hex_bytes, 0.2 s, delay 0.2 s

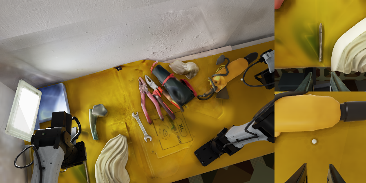R 504 835 359, -18 89 42, 88 -4 47, 25. L -215 828 24, 5 98 -20, 96 0 26, 23. Camera 950, 0 94 33, 100 0 0

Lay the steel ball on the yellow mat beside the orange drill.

80C8007F3800800800BA88038057FB800800800C21
